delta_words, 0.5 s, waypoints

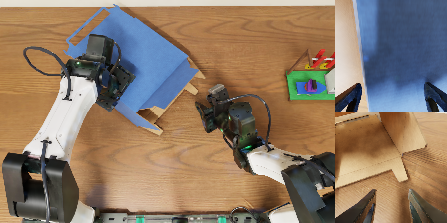R 109 809 304, -51 46 73, 85 11 52, 38. L -135 757 321, 18 95 25, 58 -31 76, 73. Camera 883, 0 95 32, 100 0 0

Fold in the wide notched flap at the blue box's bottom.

R right 16 down 29 away 11 tipaway 1 cw 5 tipright 7 open 1 L left 5 down 14 near 12 tipnear 3 tipleft 1 close 1
